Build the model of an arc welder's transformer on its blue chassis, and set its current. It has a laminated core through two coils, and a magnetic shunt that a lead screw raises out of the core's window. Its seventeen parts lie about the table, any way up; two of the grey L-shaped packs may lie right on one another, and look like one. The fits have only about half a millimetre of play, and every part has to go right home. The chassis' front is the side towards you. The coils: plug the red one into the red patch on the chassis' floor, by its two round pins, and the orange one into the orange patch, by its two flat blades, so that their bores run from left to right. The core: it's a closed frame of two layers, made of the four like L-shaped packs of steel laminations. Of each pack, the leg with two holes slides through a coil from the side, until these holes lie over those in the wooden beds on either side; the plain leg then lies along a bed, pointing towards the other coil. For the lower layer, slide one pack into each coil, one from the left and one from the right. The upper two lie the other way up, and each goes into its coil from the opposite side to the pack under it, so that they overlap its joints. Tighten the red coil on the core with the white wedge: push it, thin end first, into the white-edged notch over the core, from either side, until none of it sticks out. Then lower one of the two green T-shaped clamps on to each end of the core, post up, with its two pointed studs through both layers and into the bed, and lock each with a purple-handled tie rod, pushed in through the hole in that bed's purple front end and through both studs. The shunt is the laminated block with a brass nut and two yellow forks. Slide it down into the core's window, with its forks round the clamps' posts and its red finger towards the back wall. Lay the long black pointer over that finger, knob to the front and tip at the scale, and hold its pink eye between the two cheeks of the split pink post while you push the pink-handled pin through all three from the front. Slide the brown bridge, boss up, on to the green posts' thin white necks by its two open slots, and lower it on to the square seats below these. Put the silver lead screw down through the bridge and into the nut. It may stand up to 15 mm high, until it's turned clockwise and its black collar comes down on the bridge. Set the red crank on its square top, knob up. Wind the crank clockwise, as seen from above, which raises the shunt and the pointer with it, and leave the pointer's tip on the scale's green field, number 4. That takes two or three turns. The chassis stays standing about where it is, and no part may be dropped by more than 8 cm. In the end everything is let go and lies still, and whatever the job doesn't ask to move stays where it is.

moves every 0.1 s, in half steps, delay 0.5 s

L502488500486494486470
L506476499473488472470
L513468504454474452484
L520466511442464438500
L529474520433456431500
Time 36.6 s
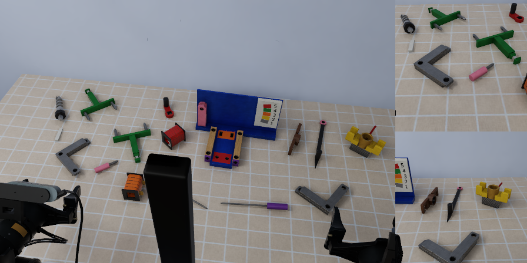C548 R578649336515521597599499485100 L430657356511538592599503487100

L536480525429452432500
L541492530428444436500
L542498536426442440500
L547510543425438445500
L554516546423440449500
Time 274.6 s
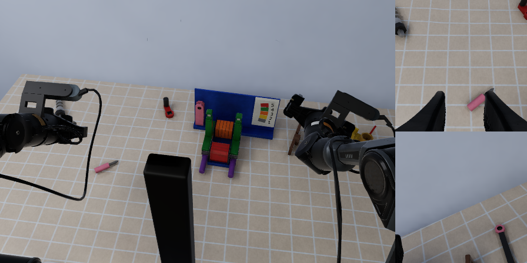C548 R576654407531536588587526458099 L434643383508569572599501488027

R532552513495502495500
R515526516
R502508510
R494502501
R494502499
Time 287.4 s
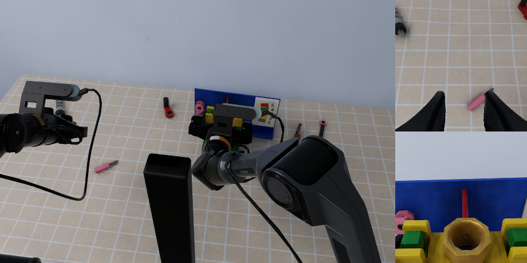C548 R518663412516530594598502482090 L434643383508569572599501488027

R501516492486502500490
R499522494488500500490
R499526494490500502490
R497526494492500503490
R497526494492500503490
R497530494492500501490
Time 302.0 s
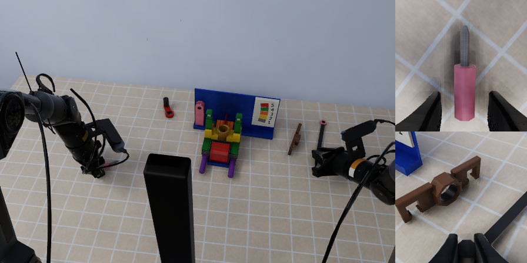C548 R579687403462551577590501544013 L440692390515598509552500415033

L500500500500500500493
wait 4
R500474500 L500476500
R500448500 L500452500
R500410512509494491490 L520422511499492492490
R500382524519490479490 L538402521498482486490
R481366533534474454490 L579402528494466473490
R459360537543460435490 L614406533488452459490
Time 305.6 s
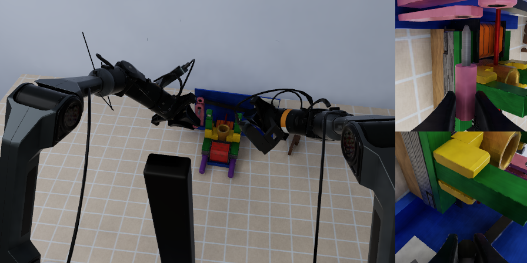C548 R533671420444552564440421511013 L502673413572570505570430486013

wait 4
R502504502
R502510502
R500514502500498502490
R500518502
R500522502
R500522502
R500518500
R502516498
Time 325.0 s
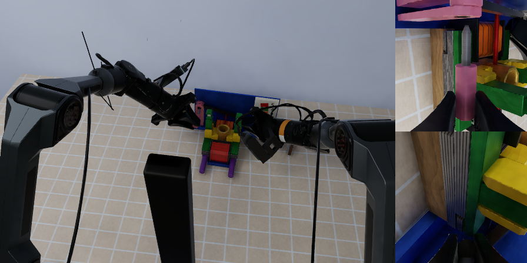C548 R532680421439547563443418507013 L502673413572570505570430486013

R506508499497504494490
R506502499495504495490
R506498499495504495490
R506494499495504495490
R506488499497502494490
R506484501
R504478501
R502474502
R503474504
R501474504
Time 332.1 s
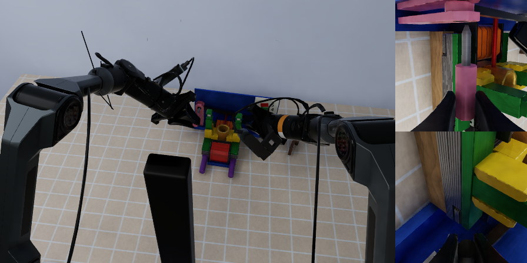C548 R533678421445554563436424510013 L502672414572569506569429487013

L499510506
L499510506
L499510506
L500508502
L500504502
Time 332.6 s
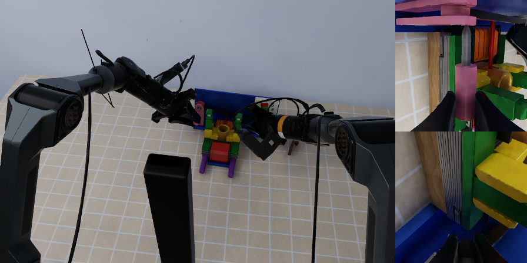C548 R533679421444554563436423510013 L502672414572569504569429488013

hold
hold
hold
L499502504
L500502510
L500502512
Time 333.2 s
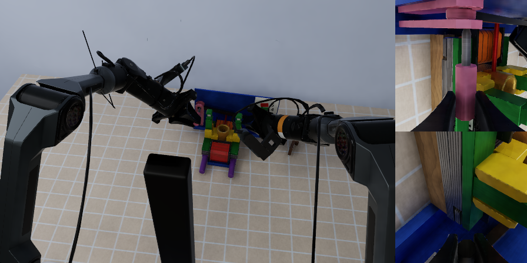C548 R533679421444554563436423510013 L502673415572570504570429489013

L500500514
L502500516
L504500516
L500500500500500500490
L500500500
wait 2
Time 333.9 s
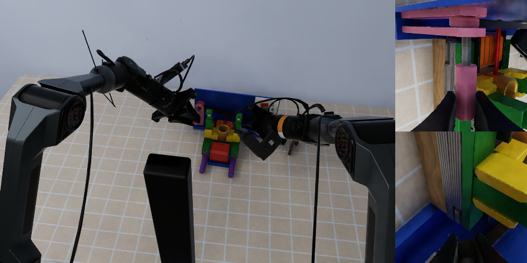C548 R533679421444554563437423510013 L502673416572570503570429488013

L501500504
L503502510504500499490
L504500514
L505500517
L505500519
L505500521
L505498517
L504498516
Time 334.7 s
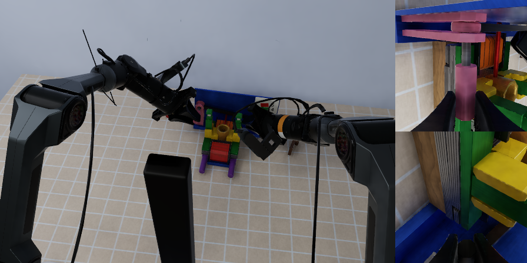C548 R533678421444554563437423510013 L502673417572570503570429488013

L503498508
L501500504
L503498504
L503498504
L503500504
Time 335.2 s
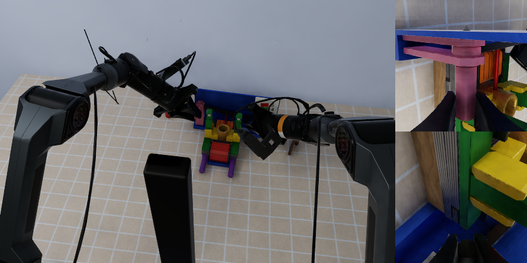C548 R533678421444554563437423510013 L503673420572569504569429487013

L503500504
L503498504
hold
L501500504
L501500504
R500500500500500500515 L500500502500498500535
R500500502500500500515 L502500500500500500535
R500500502500500502512 L502500498500500500525
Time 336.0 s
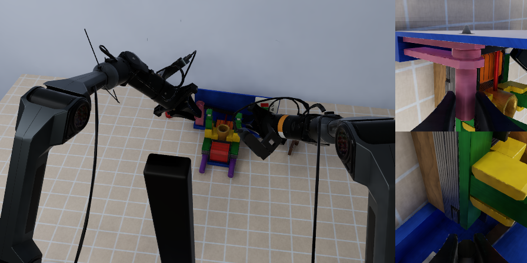C548 R533678421444554563437423510013 L503673421572570503570429487013

R496498501 L501500492498502500505
R508478487 L486480490
R520458473 L474460488
R527436449500504502500 L454440493499500504500
R526420429502508502500 L437426497501498508500
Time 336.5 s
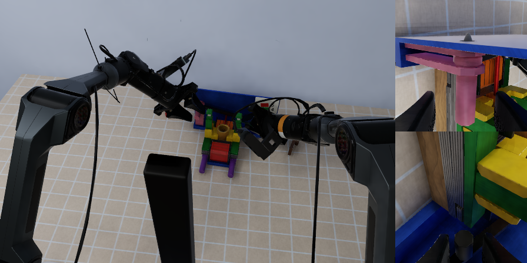C548 R534679421445555563436424511026 L503673422571570505570430487044

R565418435504532499500 L398440507503488522500
R610424453503558495500 L367460514503478532500
R654444475499578494500 L343482516504472540500
R674462486495586493500 L332502513503468544500
R679484477486588498500 L329510508505468546500
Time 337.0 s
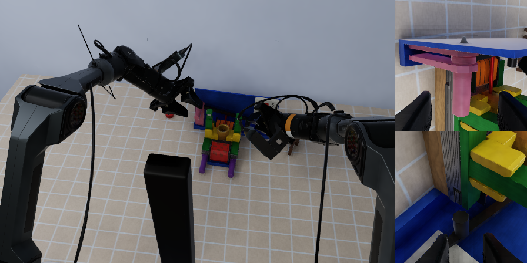C548 R538673416447555565436424512027 L499668424571570507570430488047

R677498467478588501500 L329512506505466546500
R666518444464590514500 L328510502507468545500
R655532428455594521500 L328508498509468545500
R611540420445586541500 L327508492509470547500
R568546417442580555500 L326508488511470547500
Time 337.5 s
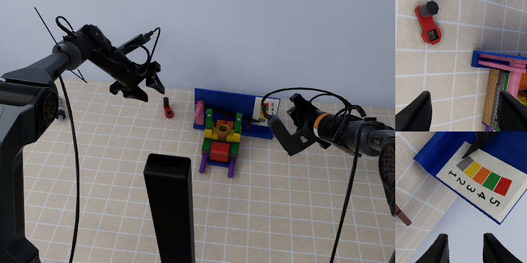C548 R563660409483557580444427539027 L472662429551583521585448499047

R499544439443562575500 L328514484511472547500
R454540461445550589500 L329518481513474545500
R411518514455528602500 L361538489510482537500
R385500556466514610500 L392558498508488529500
R400504590483502590500 L436562508505496517500
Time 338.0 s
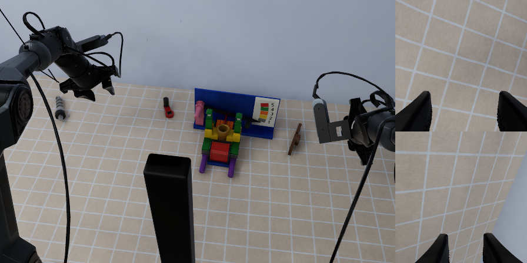C548 R595665397522579557493443582027 L437664431517592535595475518047

R423516605492496566500 L465566511499498508500
R452534582498496537500 L484546502
R470544555499498518500 L491524495
R482530525499498508500 L493506493
R490514514 L493502493
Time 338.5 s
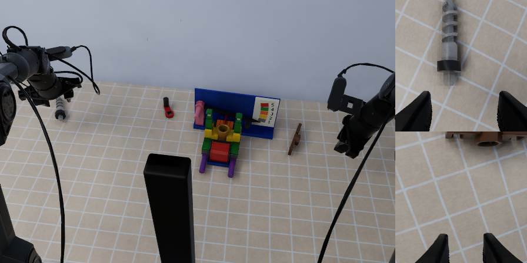C548 R584670397476594524542488590027 L409671431488589544595497531047

R493502507 L493504491
R493498505 L493502491
R495498505 L495502493
R495498505 L497502492
R494500503 L499504492
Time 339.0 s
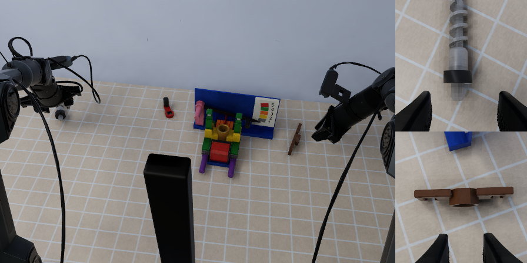C548 R577677410456587521543500590027 L407678433487589544595499531047

R496500501 L499502494
hold
hold
hold
hold
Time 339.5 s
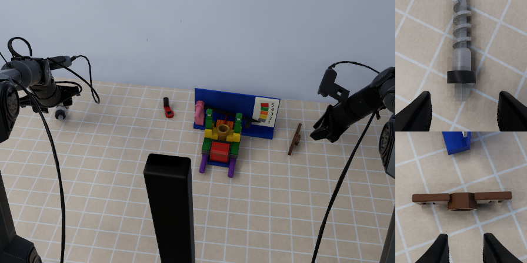C548 R577677411456587521543499591027 L406678433486589544595499531047

R491518505500500500517
R481534509500500500517
R477546512500500500508
R474550514
R478544513
R484538513
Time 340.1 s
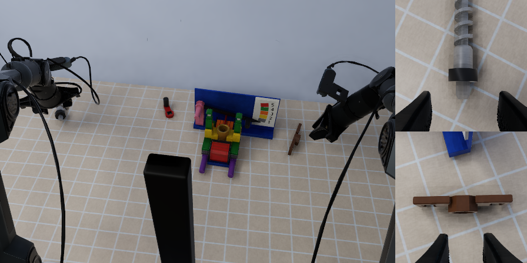C548 R576677411455587521542499591032 L406678432486589543595500531047

R487532510
R491530509
R495522507
R499512504
R502506502
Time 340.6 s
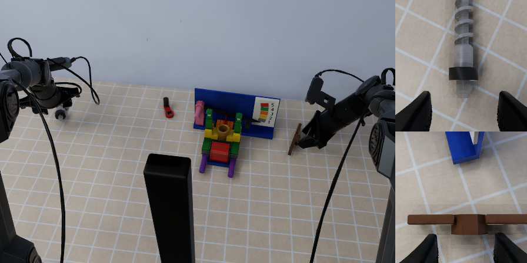C548 R570685412454587519540501591044 L406678432486589543595500531047

R504504501
R504504501
R504502501
R502502502
hold
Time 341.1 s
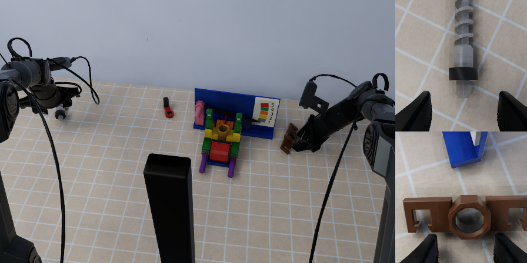C548 R568689413454587519540501591044 L406678432486589543595500531047

hold
hold
hold
R494484503503500504500
R487472506503498508500
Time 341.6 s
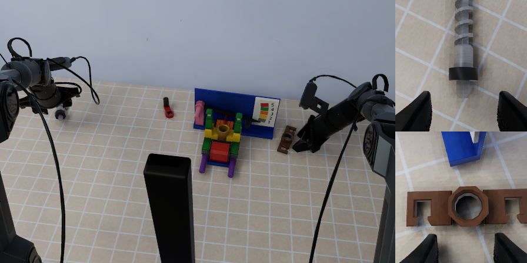C548 R569690414455587520541500591044 L406678432486589543595500531047

R475470512506498515500
R468470517511496521500
R468480517513496522500
R472492512512496523500
R479506507506496515500
R484518502501498508500
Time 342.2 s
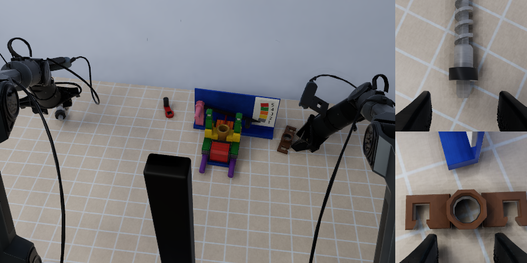C548 R568689414453586521542500591044 L406678432486589543595500531047

R492516499
R496510499
R498506500
R498504500
hold
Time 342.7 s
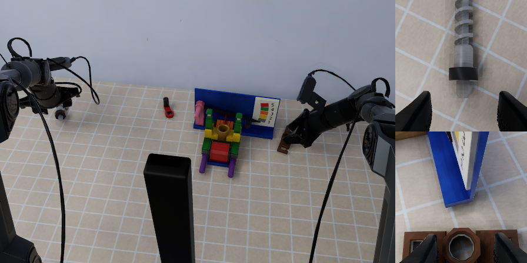C548 R562687418443577527541498591044 L406678432486589543595500531047

hold
hold
hold
hold
R500502500
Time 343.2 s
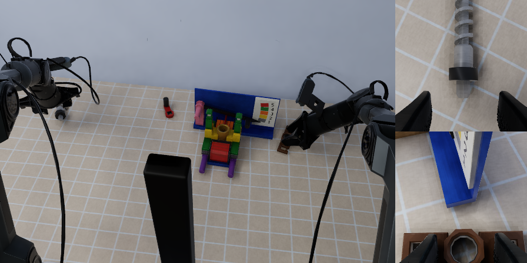C548 R562688418442577527541499591044 L406678432486589543595500531047

R502506502
R502504502
R502504500
R502504500
R502504500
R502504500
R502504500
R502504500
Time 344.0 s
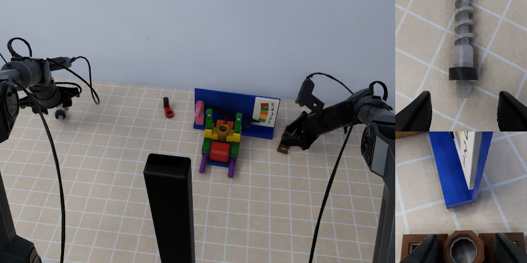C548 R561689418442577527541499591044 L406678432486589543595500531047

R502504500
R502504498
R502504498
R502504498
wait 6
R502502500500502500473
R502502500498502500473
R502502498498500500486
R502502498498500500488
R502502500500502500488
R502502500500502498488
hold
hold
hold
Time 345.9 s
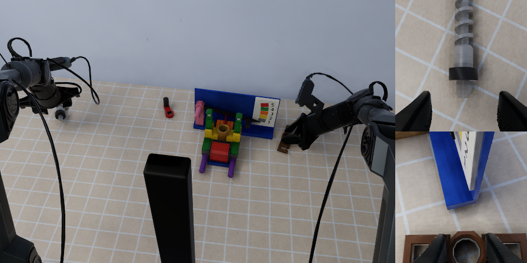C548 R561689418441576527540499591030 L406678432486589543595500531047

hold
R500476498
R500448498
R485426466496502499490
R470406434494502499490
R436394411483506494490
R412396402474512486490
R403406418468524477490
R407416435467536471490
R422424463477548467490
R432428480485556468490
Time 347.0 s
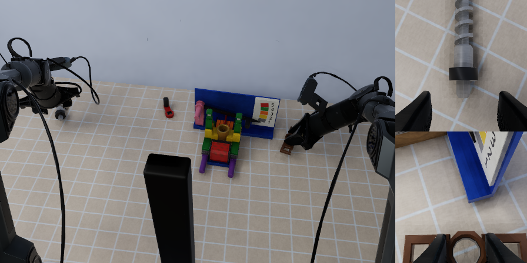C548 R561682410445580524544503590030 L406678432486589543595500531047

R440420505500562472490
R441414521510568474490
R439408536524572482490
R438404544531576489490
R433400555540578500490
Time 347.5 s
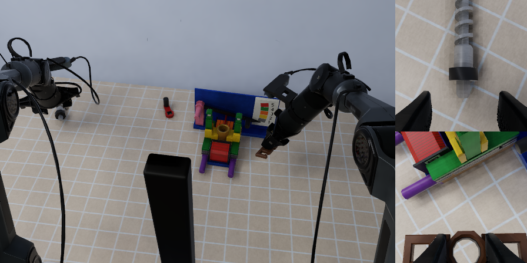C548 R543668395466593513562512577030 L406678432486589543595500531047

R429400565550578509490
R431430579551578518490
R433454593554576524490
R462498593542558522490
R486530583529540516490
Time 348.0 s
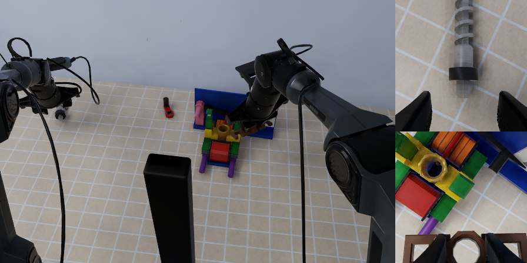C548 R531656400494595531592493539030 L406678432486589543595500531047

R504540556516520510490
R507534533509510507490
R501510504509504505490
R493496483507502503490
R489482483507500503490
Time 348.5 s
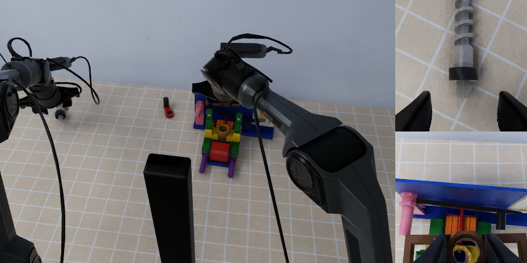C548 R519652416510582557599496488030 L406678432486589543595500531047

R489470492507500505490
R487474496505500503490
R490474498
R490474498
R489476496
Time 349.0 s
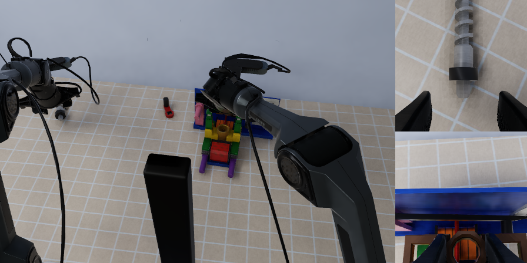C548 R522662419514580558598497481030 L406678432486589543595500531047

R491478497
R496480501
R500486502
R503490504
R504494501
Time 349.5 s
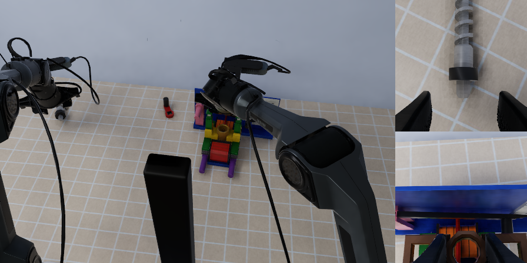C548 R521661418513580559598498481030 L406678432486589543595500531047

R502496502
hold
hold
hold
hold
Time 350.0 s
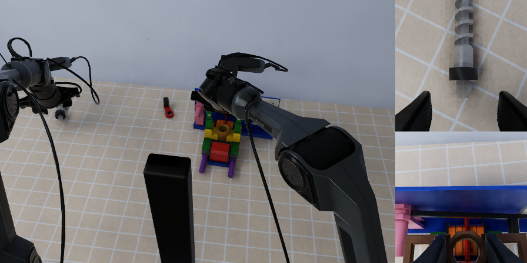C548 R519659418512579560598499482030 L406678432486589543595500531047

R500502498502500502490
R497502494
R498504490
R496504488
R492504485
R489504483
R492504489
R495506491
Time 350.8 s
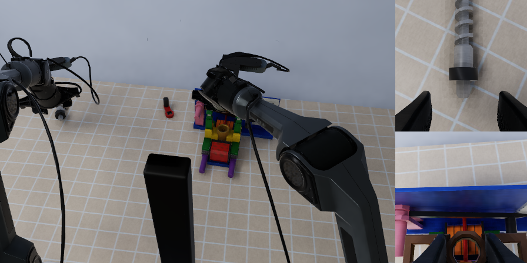C548 R520658417512579560598500480030 L406678432486589543595500531047

R493506491
R493506491
R493506491
R493506491
R493506491
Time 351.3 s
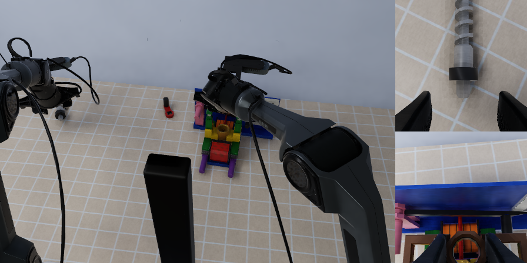C548 R521658416512578561598500480030 L406678432486589543595500531047

R493506491
R493506493
R493504493
R493504495
R493504495
R496504501
R497506507
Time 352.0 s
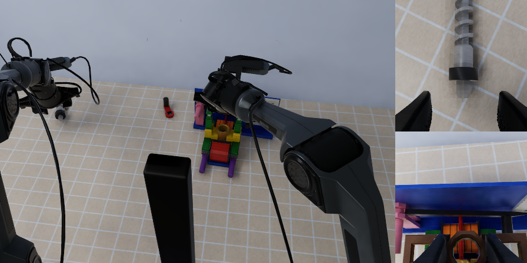C548 R520658416512578562598500481030 L406678432486589543595500531047

R497508505496498501490
R494510503
R496508503
R496508503
R496508503
R496508503
R496508503
R498508502
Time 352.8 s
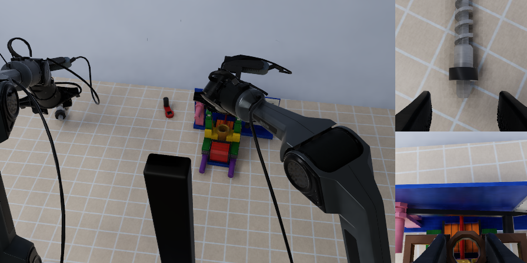C548 R520658416511578562598501481030 L406678432486589543595500531047

R500508502
R500506502
R502504502
hold
R505496505
R505496503
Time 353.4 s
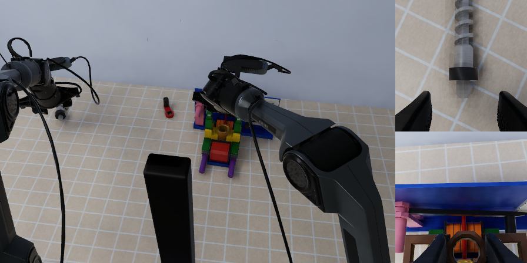C548 R520659416511578561598501482030 L406678432486589543595500531047

R505496503
R503496504
R502496502
R504496501
R502496502
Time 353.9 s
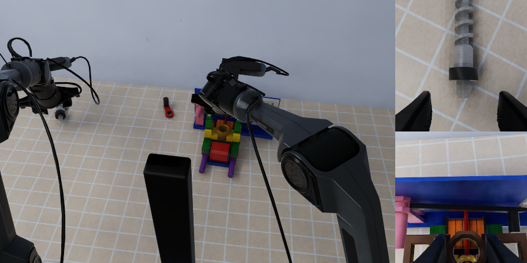C548 R519660416510579560598501482030 L406678432486589543595500531047

hold
R501496496
R501496492
R500496486
R497496480
R497496482
R497500480
R497502480
R497500482
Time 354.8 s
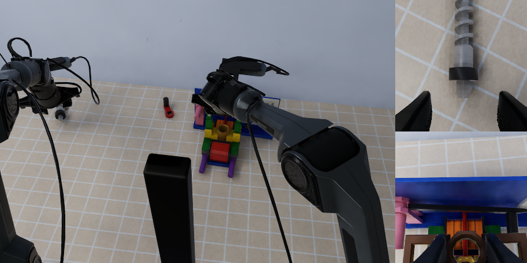C548 R519660416511579560598500482030 L406678432486589543595500531047

R498500490
R501500494
R499498496
hold
hold
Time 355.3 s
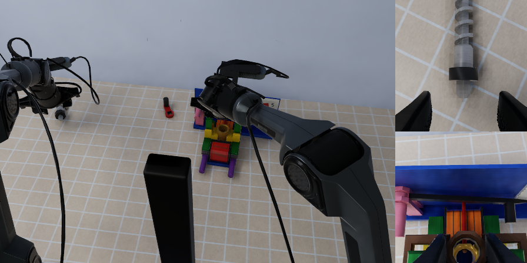C548 R519660412511579560598500482030 L406678432486589543595500531047

hold
hold
hold
hold
R498502500
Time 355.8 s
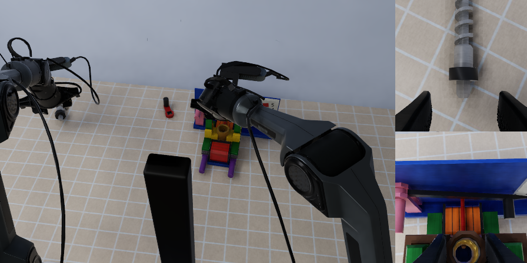C548 R519660412512579560598500481030 L406678432486589543595500531047

R496504499504498499490
R496508499
R498514498
R500516500
R500518500
R500516500
R500514500
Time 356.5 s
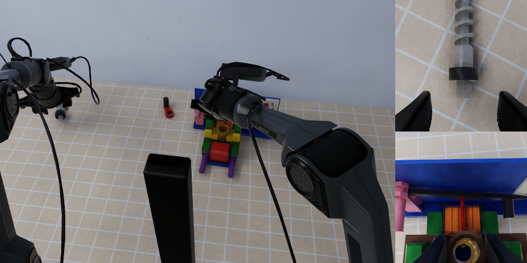C548 R519660411511578561598500482030 L406678432486589543595500531047

R502512500
R500512500
R500512500
R502512500
R502510500
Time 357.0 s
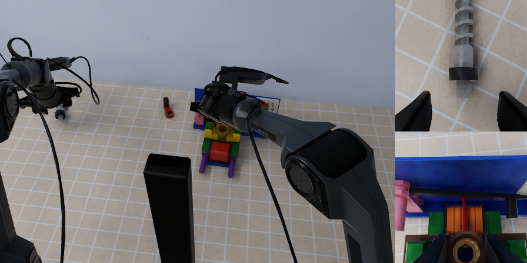C548 R518661411511577562598501482030 L406678432486589543595500531047

R500510500
R500508500
R502506500
R502506500
R500506500
R502506500
R502504500
R500504500
R500504500
hold
R500504500
R500504500
hold
L498518502
L499534506498502500500
L497548509
L496558511
L494552513
L494544515
L493538517
L493532519
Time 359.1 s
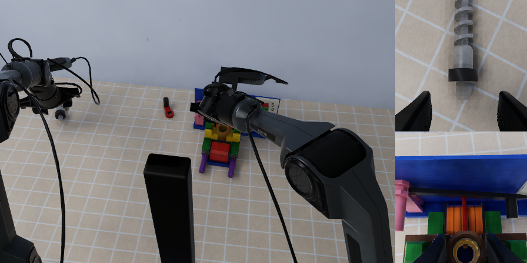C548 R518661411511577562598500482030 L406680432486589543595500531047

L494522515
L498514510
L497510509
L499508506
L499508506
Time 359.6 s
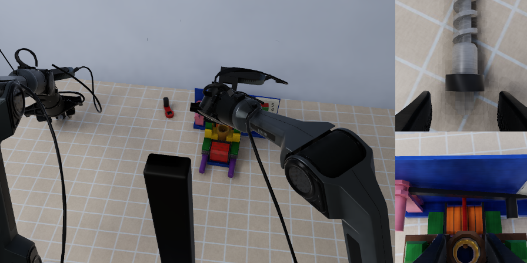C548 R518661411511577562598500482030 L405688434487590542595500531047

L499508506
L499508504
L498504502
hold
hold
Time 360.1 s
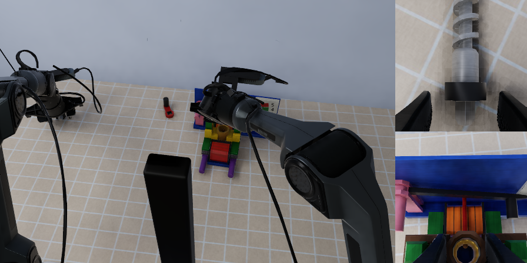C548 R518661411511577562598500482030 L405690435487590542595500531047

L500500500500500502468
L500500500500500502468
L500500500500500500482
L502502500502500498488
L504502499502500498488
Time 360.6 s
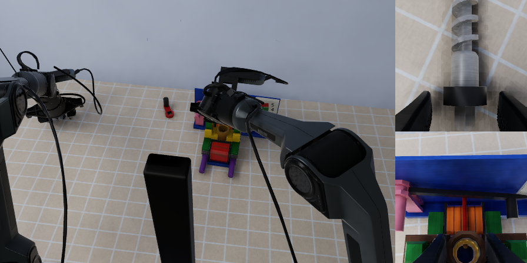C548 R518661411511577562598500482030 L404691435486590542595500531047

L502502500500500498488
hold
hold
hold
hold
